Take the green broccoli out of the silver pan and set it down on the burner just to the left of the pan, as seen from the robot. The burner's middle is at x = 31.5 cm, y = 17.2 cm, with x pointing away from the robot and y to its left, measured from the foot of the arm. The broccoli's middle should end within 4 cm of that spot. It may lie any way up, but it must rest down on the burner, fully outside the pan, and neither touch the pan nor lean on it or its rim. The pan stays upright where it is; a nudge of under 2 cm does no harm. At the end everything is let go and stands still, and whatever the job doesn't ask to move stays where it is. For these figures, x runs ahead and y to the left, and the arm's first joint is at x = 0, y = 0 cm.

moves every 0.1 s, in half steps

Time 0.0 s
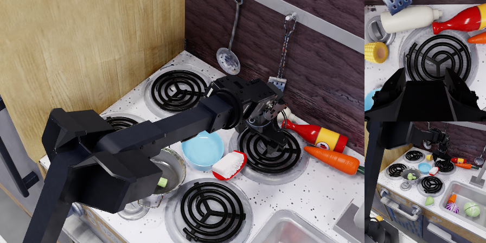C551 R530653365515594529423492564056

R495478497495510505500
R487464495490520509500
R467438491489522507500
R449422485489520507500
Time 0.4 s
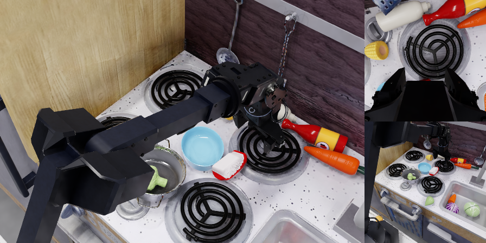C551 R527645362512597521436491577056

R433438485491516506500
R430460481493512506500
R424476474490510509500
R449486483493506504500
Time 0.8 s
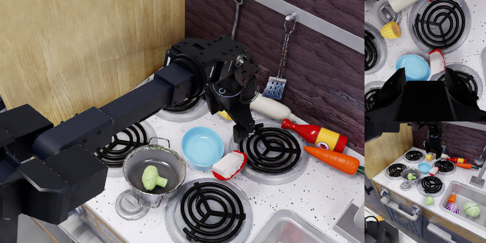C551 R516635358510598516446492584056

R449492485492506502494
R435502474491510506494
R422502471490510509500
R445498482493506504500
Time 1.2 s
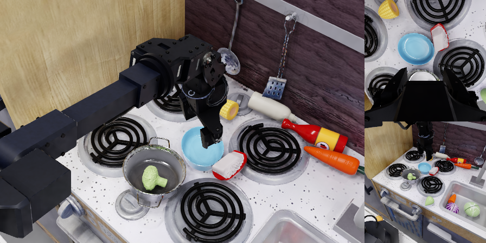C551 R505634354508599512455493589051

R447506481493506504500
R439514475489512507500
R439514477489510507500
R462510486493502504500
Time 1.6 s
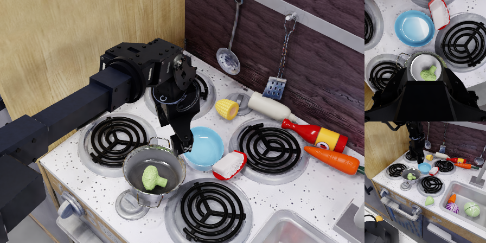C551 R495635351505600507463495593051

R470514486493504504500
R470518484491510506500
R468520485491508506500
R473516488493506504500
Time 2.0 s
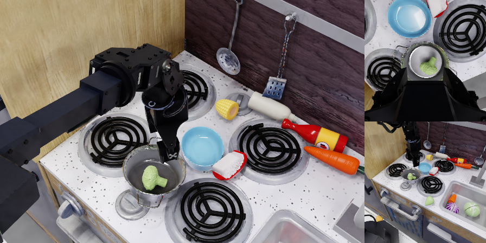C551 R491637349502600504471497596051

R475514489493504504500
R479514490
R482516492
R484518491
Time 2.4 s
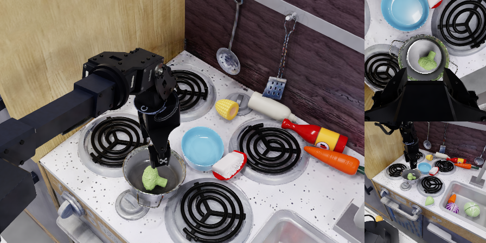C551 R488639348500600501473499596051

R484518491
R486514493
R493508497
R495506497
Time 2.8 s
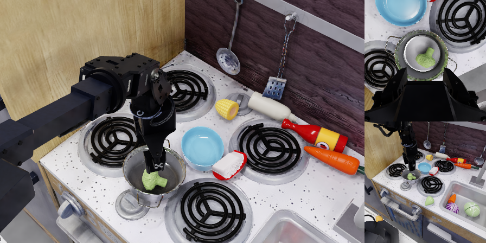C551 R487640347500600500473500596051

R495506497
R495506497
R495506497
R495506497
R496504499
R498504498
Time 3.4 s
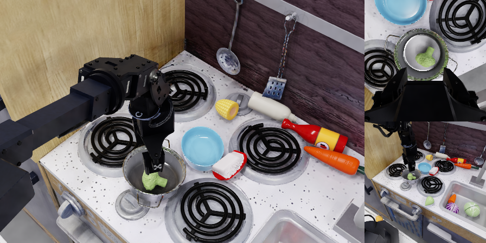C551 R486641347500600499472500596051

hold
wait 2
R498516500
R498528500
R498540498
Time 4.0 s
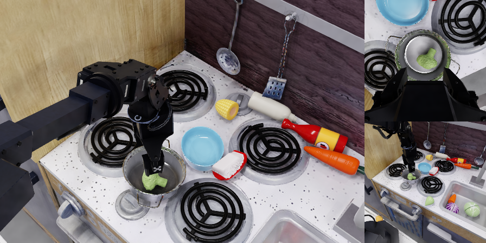C551 R486643348501600502472498596051

R498546498
R497554497
R497556495
R497548497
